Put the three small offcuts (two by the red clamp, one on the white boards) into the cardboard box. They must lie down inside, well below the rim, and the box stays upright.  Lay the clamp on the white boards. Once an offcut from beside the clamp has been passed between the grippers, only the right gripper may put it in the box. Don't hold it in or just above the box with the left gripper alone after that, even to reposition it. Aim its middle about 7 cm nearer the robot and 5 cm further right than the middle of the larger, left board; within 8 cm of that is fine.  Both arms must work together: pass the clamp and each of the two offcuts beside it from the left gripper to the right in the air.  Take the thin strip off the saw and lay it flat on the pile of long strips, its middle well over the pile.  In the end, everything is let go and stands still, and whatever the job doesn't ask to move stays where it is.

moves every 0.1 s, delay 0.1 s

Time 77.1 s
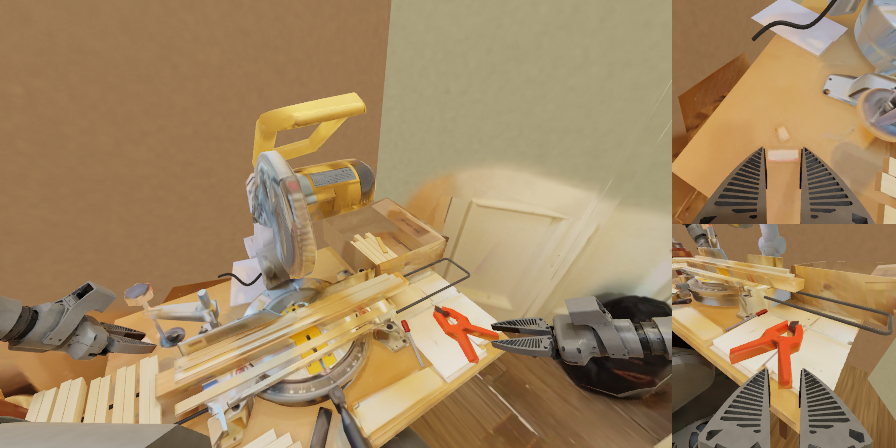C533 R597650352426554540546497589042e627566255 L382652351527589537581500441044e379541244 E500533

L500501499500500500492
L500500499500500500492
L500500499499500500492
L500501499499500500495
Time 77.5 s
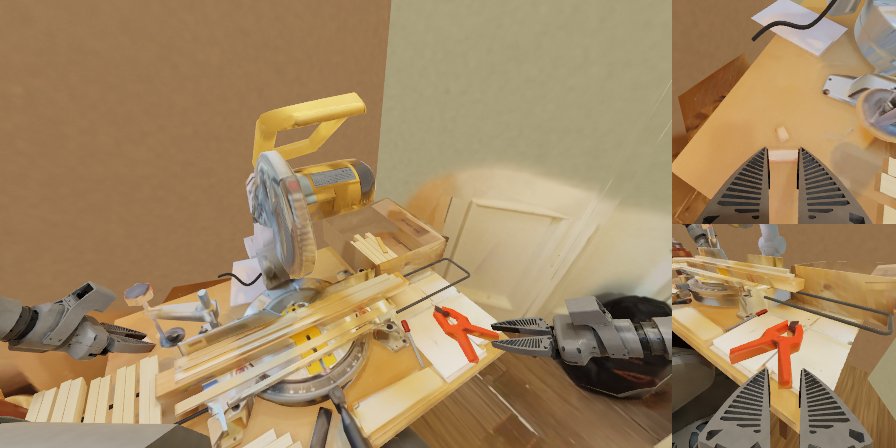C533 R597650352426554540546497589042e627566255 L382652351527589537581500441038e379541243 E500533

L500500500500500500495
L500500500500500500506
hold
hold
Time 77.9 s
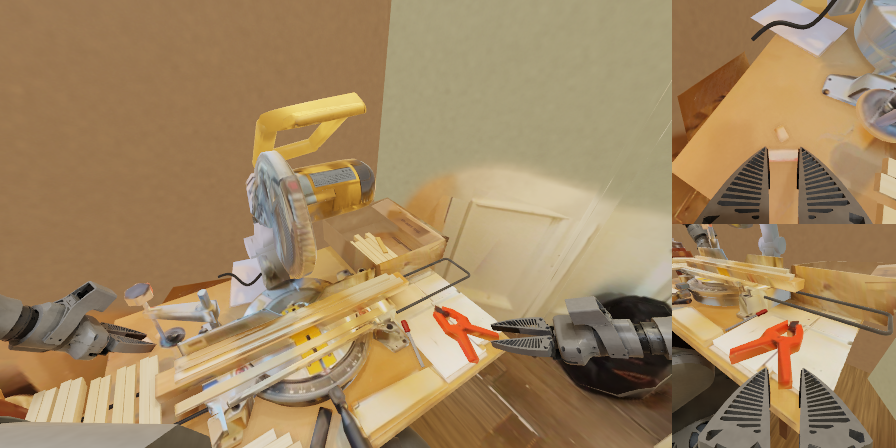C533 R597650352426554540546497589042e627566255 L382652351527589537581500441038e379541243 E500533

hold
L498492497
L496483494
L499473489500503499500
L502467486500506499500
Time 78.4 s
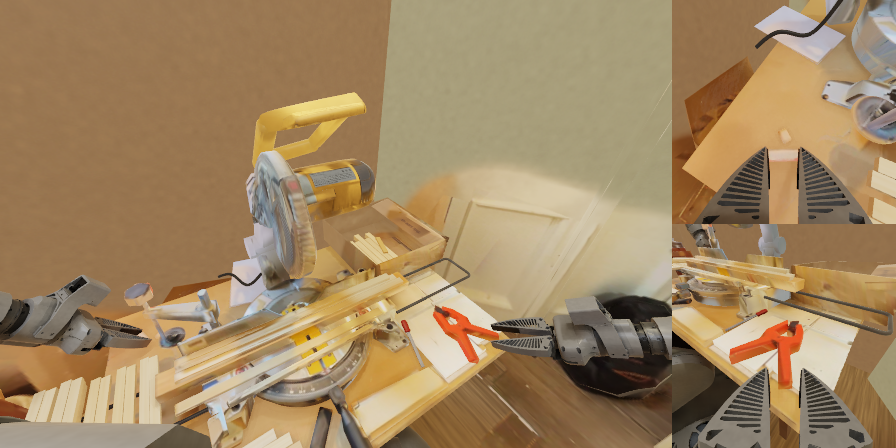C533 R597650352426554540546497589042e627566255 L381648352527589538581501441038e379539242 E500533

R503490498 L512469483504509499500
R506481497 L522472479507512500500
R501475497500498500500 L530474469510511501500
R492472498500496500500 L534474462512509501500
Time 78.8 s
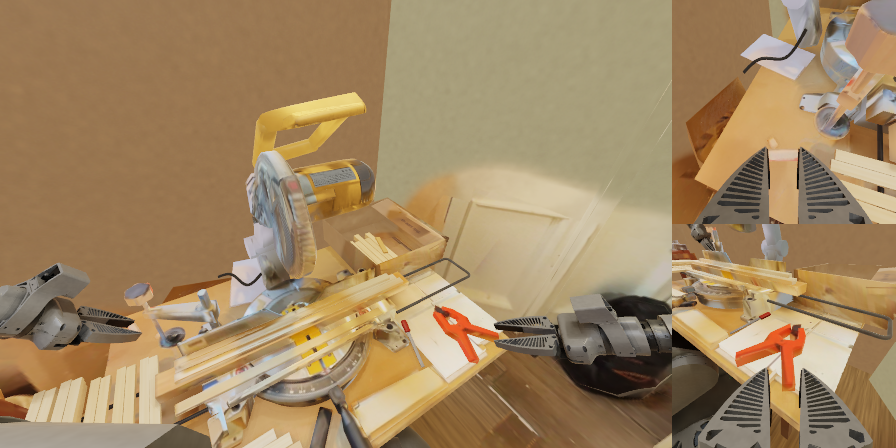C533 R597646350426554539545497589042e629563254 L385631346532586541572506431038e380538229 E500533

R471479499501491501507 L537475456513508500500
R454488500501488501507 L537473456513509501500
R440490501501485502508 L543473461513509498500
R436489501502485503505 L549473466513509495500e529493456
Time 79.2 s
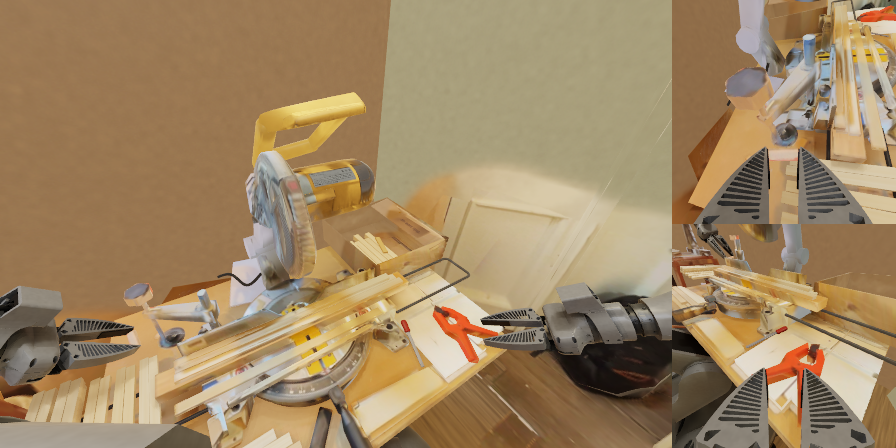C533 R584640348421554528532498595048e630560255 L400619330538577552562521424038e388540204 E500533

R435484499501485505505 L554476477511509491500e519493473
R435481495500485506500 L558480484508510488500
R437475492500487509500 L561485494506510484500
R439472488500488511500e488515511 L562487501505510482500
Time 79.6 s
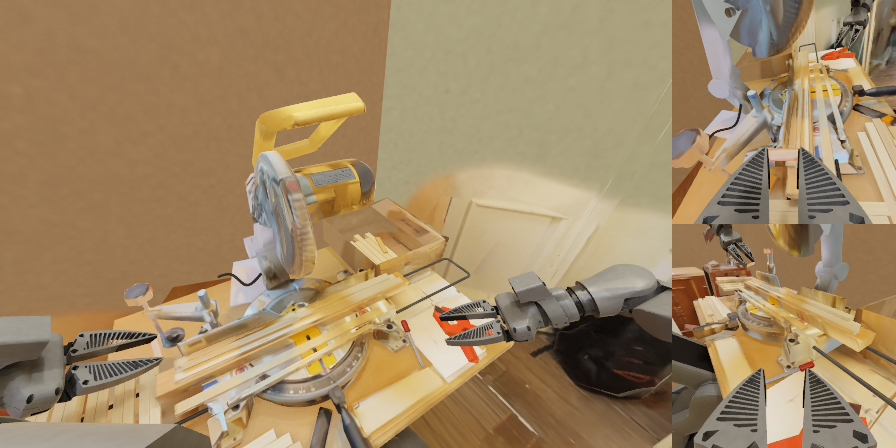C533 R558635345413548510511499599053e627564262 L422611320555563554554523419038e394540194 E500533

R441468485499490512500e488515509 L560487506504509482500e488509518
R442470478497490513500 L560486507504510482500e485508524
R444469477497490514500 L559489506504510483500
R444467480498490514500 L559488508504509483500
